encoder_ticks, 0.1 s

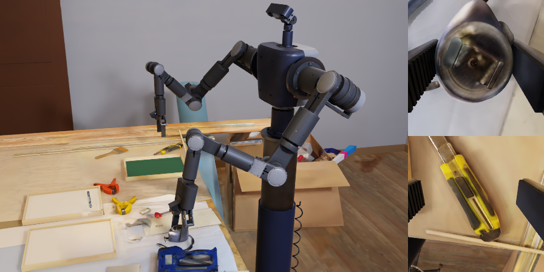R joints -57 64 88 -104 34 134 12, 458 -411 95, -1 2 -100, 0 -100 -2, 74. L joints -123 -91 106 -85 -3 106 -27, 618 397 22, 21 3 -98, 19 -98 1, 55. Camera 992 1673 868, -32 -88 -34, -94 35 0
1402,2773,3050,867,2438,3578,2183,74,650,1011,3249,1083,2014,3250,1746,55

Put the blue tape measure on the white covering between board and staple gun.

1402,2773,3050,867,2438,3578,2183,74,652,1012,3252,1083,2016,3247,1748,50
